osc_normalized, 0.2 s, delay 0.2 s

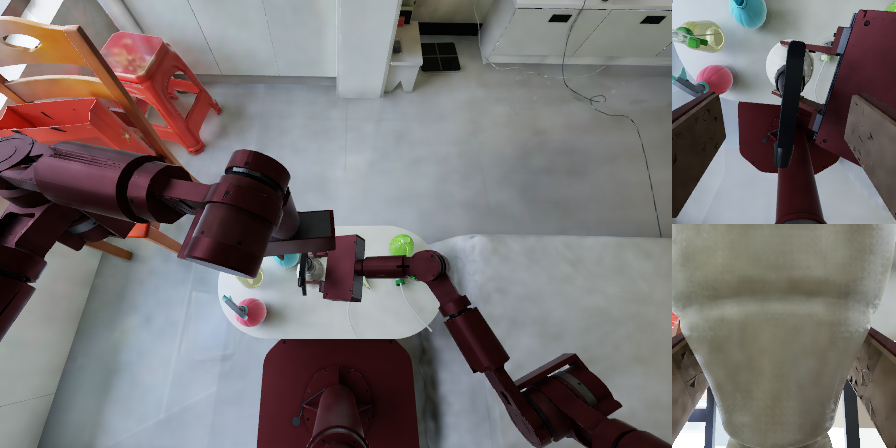R 398 71 311, 9 84 -54, -99 10 0, 55. L 401 76 470, 0 0 -100, 8 -100 0, 56. Base. Head 0 70. Camera 271 1 977, 34 0 -94, 0 -100 0

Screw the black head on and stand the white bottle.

[0.000, 0.000, 0.000, 0.000, 0.000, 0.000, 0.57, -0.017, -0.017, -0.093, -0.003, 0.000, -0.103, -0.52, 0.000, 0.000, 0.000, 0.000, 0.000]
